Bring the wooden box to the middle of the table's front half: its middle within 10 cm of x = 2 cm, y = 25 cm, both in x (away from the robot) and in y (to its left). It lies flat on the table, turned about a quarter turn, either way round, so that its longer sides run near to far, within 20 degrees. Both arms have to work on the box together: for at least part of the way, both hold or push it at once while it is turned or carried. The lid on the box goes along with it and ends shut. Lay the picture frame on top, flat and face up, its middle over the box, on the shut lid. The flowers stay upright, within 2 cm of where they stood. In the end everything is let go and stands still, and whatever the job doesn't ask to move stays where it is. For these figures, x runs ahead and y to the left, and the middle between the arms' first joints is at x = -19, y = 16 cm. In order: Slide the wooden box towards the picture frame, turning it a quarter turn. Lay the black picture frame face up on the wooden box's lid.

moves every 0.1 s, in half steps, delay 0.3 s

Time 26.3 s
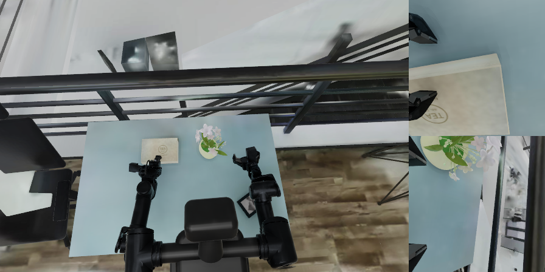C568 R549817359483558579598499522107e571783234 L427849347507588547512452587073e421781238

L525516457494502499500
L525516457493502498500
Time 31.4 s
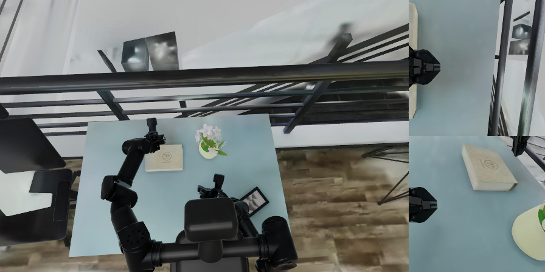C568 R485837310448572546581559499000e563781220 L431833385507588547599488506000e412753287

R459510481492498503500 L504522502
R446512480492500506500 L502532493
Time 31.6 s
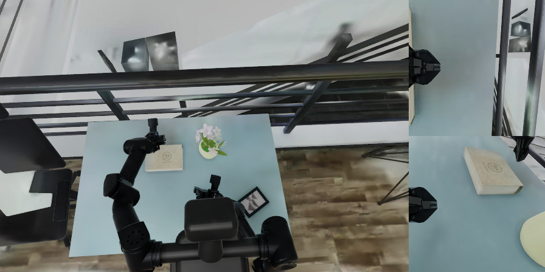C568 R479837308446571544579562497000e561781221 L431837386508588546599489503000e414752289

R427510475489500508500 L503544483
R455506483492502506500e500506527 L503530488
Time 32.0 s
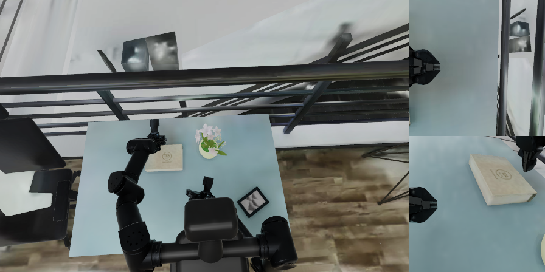C568 R468839305443571541576565495000e559782224 L431842387507588546600491501000e418752291

R430524489491498504500 L507506445485502496500
R440520497494500502500 L510504436482502496500
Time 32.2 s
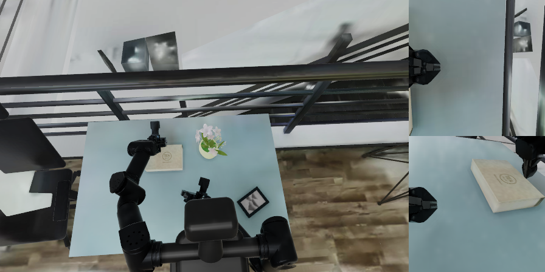C568 R462839304441570541574567492000e557783227 L431845385508589545600491501000e418754290

R454520504e488506551 L515504427479502495500
R472518503e501504549 L513506443483502497500
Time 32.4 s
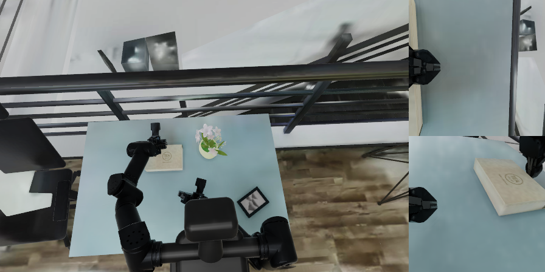C568 R457841303440570539573567492000e555783230 L432845381509590542600490501000e416754288

R479522505 L512504446490502497500e484524465
R476528508 L515502437
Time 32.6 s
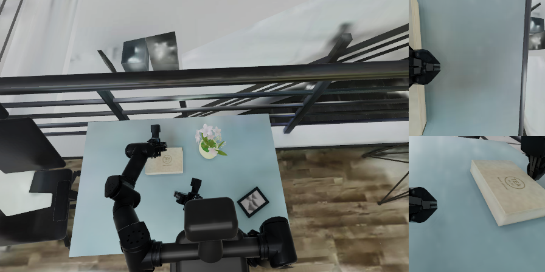C568 R449843304439569539572569490000e551784234 L433845372510594534599489502000e412755286

R476520505 L512506442496500498500
R491510502 L510508436495498496500
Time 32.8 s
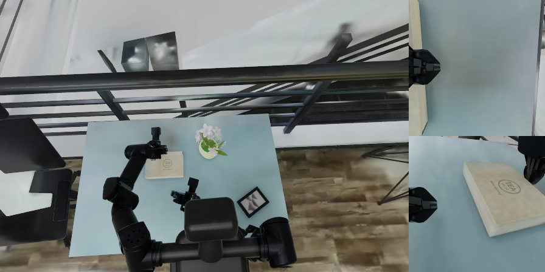C568 R447845305439569539573568492000e550784239 L434845368511595531599488501000e410757282

R502506499 L512502432496496495500
R505506496e520500530 L506506441
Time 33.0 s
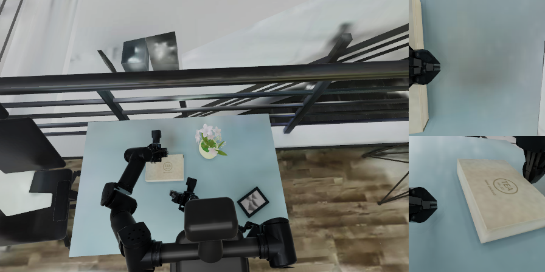C568 R445846305439569539573568491000e550784241 L435845363511595530599488502000e408759279

R516508491493500500500e532502533 L502508452495494494500
R529512489492496499500 L496504458493488488500
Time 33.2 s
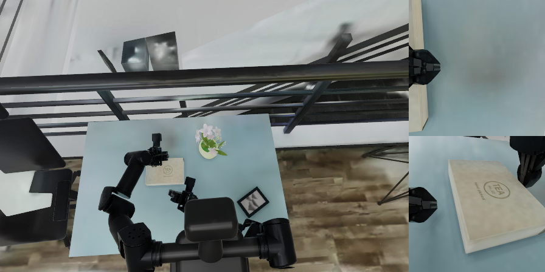C568 R444846306439569539573568492000e549784244 L436845358512595529599487503000e406761274

R543510484487498499500 L486504448490484483500
R549508479484498499500 L482506439487486479500
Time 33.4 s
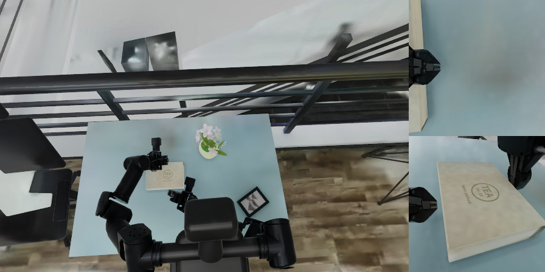C568 R443846306438569538572569491000e551784246 L437846352513595528599485504000e403763269

R559512479484498499500e561498512 L485512432487496479500
R563512481484498499500e565496514 L489514428489504481500
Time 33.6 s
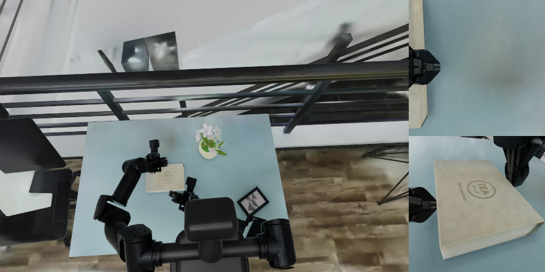C568 R446846303437570534571570490000e555784247 L436845348518595527597478512000e400763264

R568514485486496495500 L499510424487508482500
R568512487485498496500 L506510421487510482500
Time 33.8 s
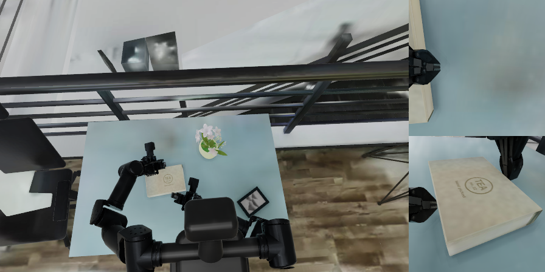C568 R449846301436570530571570488000e559784247 L434845344523594525595473515000e398763261

R564506493486498498500 L519510424489510481500
R562504494486498498500 L527508425489510481500
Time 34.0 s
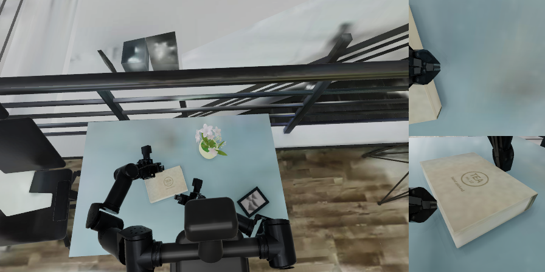C568 R456847298435572524571569486000e566784248 L432845337531593521593466515000e395762257

R563504498490496497500 L533506426489512481500
R562502499495492496500 L537506425490512480500
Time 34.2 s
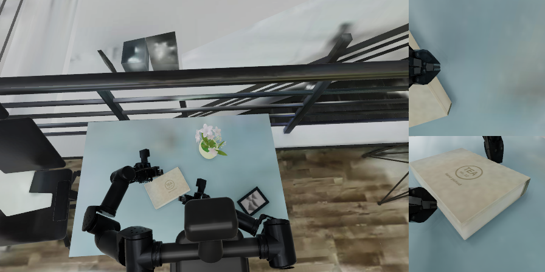C568 R460848296435573521571568485000e570783248 L432846332535592519592462514000e393761255

R561500502496488495500 L544506428491510482500e498508467
R559498509496486495500 L547506428492510486500e502510466
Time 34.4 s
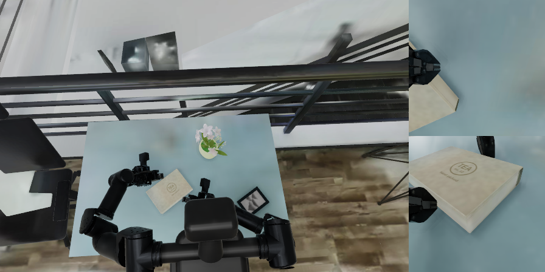C568 R467848295435574516572567484000e576782249 L434846325542590515589456512000e391760252

R558496514498486497500 L552502432494508485500
R556494518500486497500 L556500434494508485500
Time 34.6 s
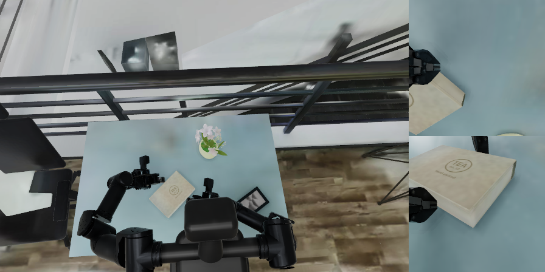C568 R473849294435575512574566487000e580780250 L436846319547588512587452511000e390760249

R552492524500486497500 L558500437494508485500
R546492526498486497500 L562498442495508484500
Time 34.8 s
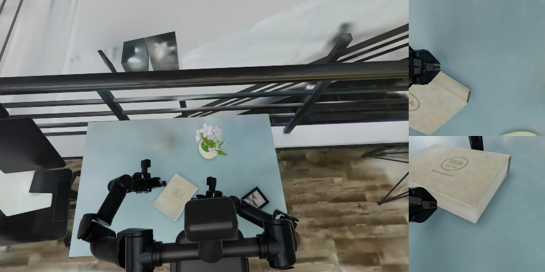C568 R477849294435576508575565490000e583779252 L439847315549587510586450510000e390760247

R541492532498486497500 L563496444495508484500
R537492537499486498500 L564496443495508484500
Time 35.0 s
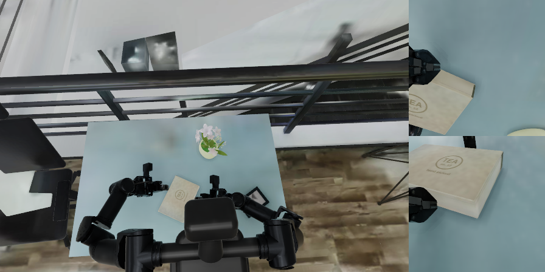C568 R483849295436577505577564495000e587777255 L442847310551585508585448509000e390761244

R527492533500490500500 L557494453498506487500
R515492524497492500500 L545494464499504488500
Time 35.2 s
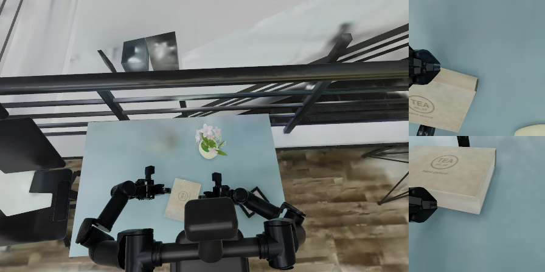C568 R488849297437578501578563499000e589775259 L446848305555584506583445508000e389761242

R514490509 L526492481498504491500
R520488507 L512492489500502493500
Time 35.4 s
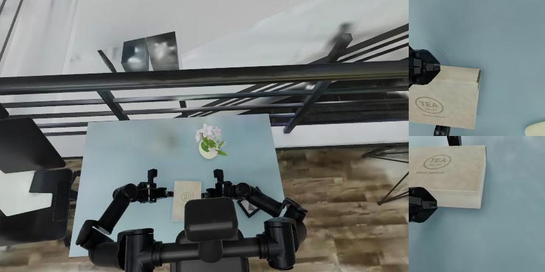C568 R492849301438579498579562504000e591773263 L451848300558581504581442506000e390761239

R530476500 L500478493
R537468500 L488466497
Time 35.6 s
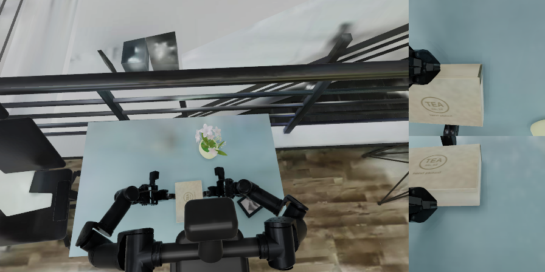C568 R494849302439579496579561506000e591773265 L452848298559581504580441506000e390761238

R546458498 L497444500
R548446497e543478481 L514428499
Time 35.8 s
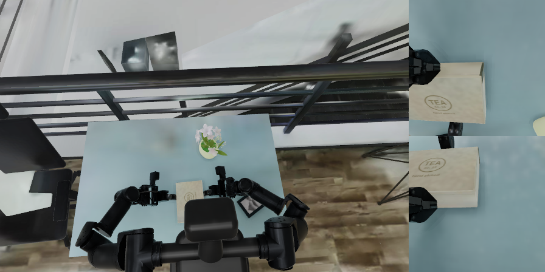C568 R495847303438578496578563506000e593772265 L453846297561579503579439506000e389761238

R533466498e528486484 L516452498
R516490498 L504486499
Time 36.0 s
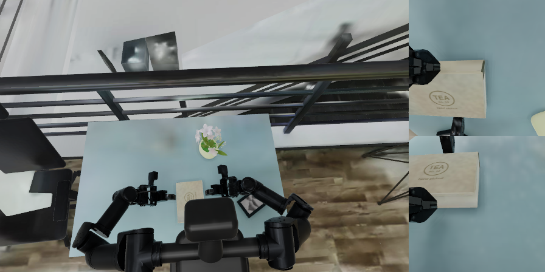C568 R498843303437578496578563506000e596770265 L452842297561579503579439506000e387759237

R507502492
R506502495
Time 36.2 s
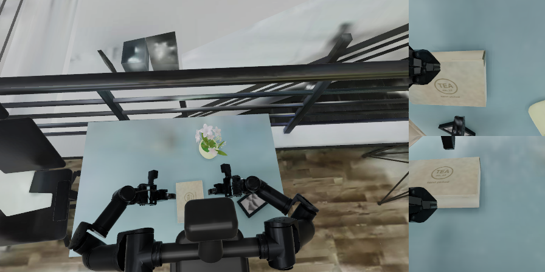C568 R502838304438578496578562506000e599768263 L454835297561579503579439505000e385757236

R506502495
R506502495
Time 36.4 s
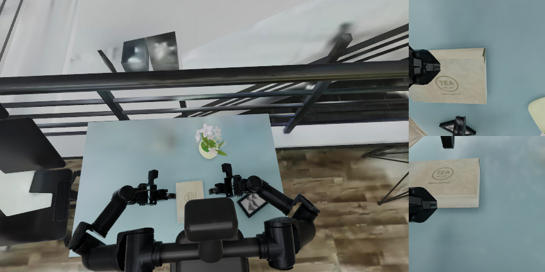C568 R502838304438578496578563506000e600768263 L454835297561579503579439505000e385756236

R506502495
R503502498
hold
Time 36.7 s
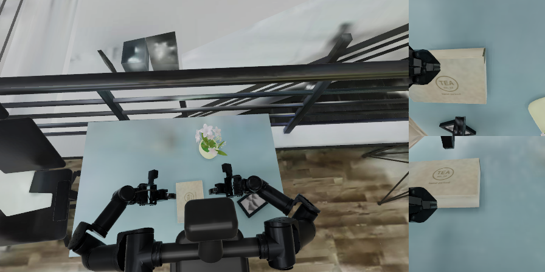C568 R503838303438578496578562505000e600768263 L454835297561579503579439505000e385756236

hold
hold
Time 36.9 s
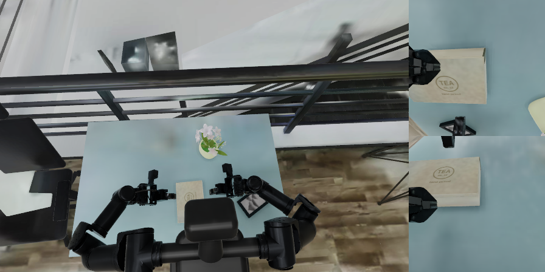C568 R503838303438578495578562505000e600768263 L454835297561579503579439505000e385756236

hold
R526500501500496500530 L530500493499500498530
R550500500500490500530 L558500484500498497530
R545502507502492499523 L551498485499498496523
R544502512503492498506 L550500480499500496507
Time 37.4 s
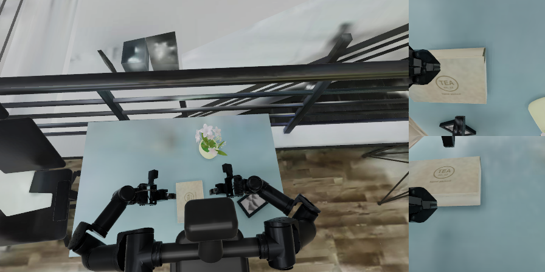C568 R503838303438578495578562505003e601767263 L455835297561579503579439506003e386757236

R552500506502490499500 L559500482500498497500
R567504510502488499500 L575500474499498496500
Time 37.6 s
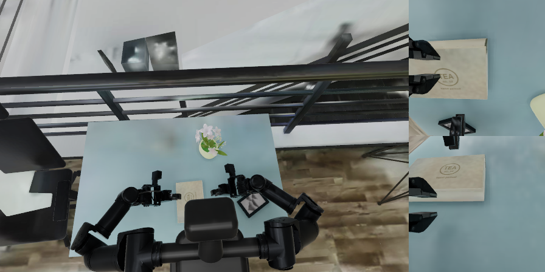C568 R508838302438578492578562508026e603765264 L461835296562578504578438506025e387759235

R542502509502492499500 L545500484
R543500511502494499500 L545500484499498496500
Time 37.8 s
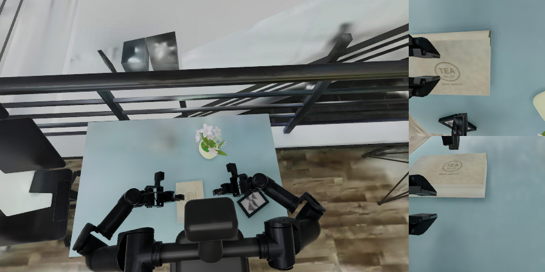C568 R514838302438578490577563511029e605763265 L467835294563578505577437506029e389761233

R551500505500490500500 L557500483
R569504509500488497500 L577498473499498496500
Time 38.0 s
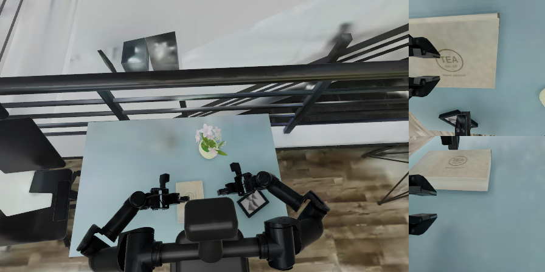C568 R518839303439578488577562514029e607761265 L472834292564577505577436507029e391763232

R540500508502492499500 L548498484
R540500508502492499500 L545500484499498496500
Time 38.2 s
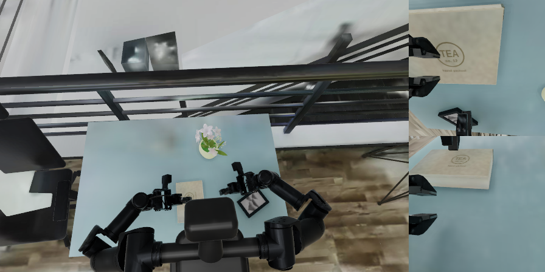C568 R522838303439578486576563516029e608760266 L476835291564577505576436508029e393765231

R550500503500488500500 L557502486
R566502509500488497500 L577498473501498494500
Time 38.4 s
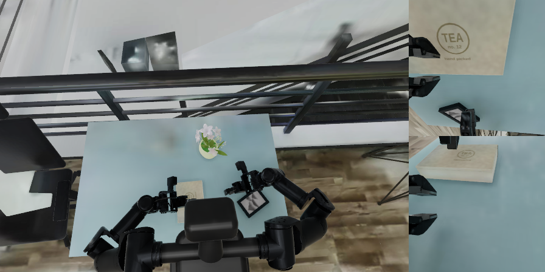C568 R528839303440578484576563519029e610757267 L483834289565576506575435508029e396767230

R540500508502494499500 L548498484
R539500506502494499500 L546500481
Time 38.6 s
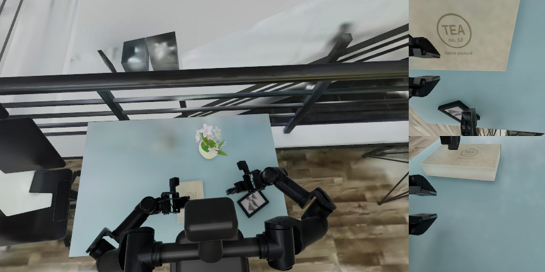C568 R533839303440578481574563523029e611755268 L489834288566575507575434509029e399770228

R551502502500488500500 L557502486499498498500
R565502507500488497500 L577498476498498494500
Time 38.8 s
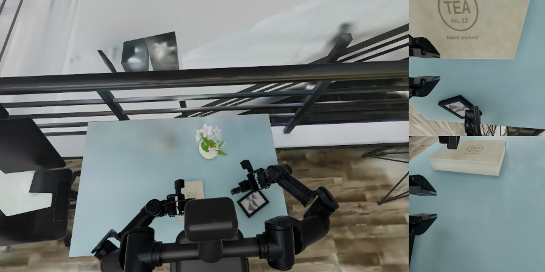C568 R538839304441578479574562525029e612754269 L495834285567574507573432509029e402772227

R540500508502494499500 L545500484
R539500506502492499500 L545504487500498497500
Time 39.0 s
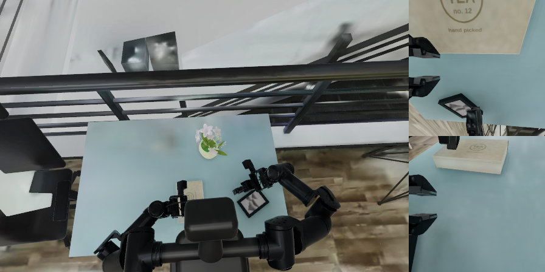C568 R542839303442578477572563528029e614752269 L500834284567574508573432510029e405774226

R551500502500488500500 L557510490
R565500507500488497500 L577510480498500497500
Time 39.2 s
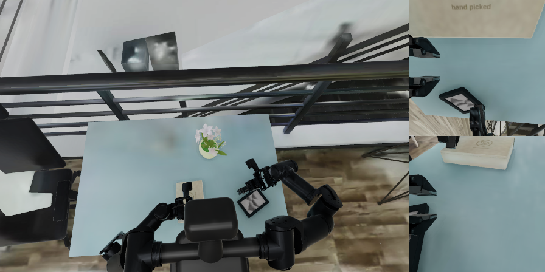C568 R547839304443578475572562530029e615750270 L506834282569572508572431510029e409776225

R541500505500494497500 L545508487
R538502504500494500500 L544510492500498497500
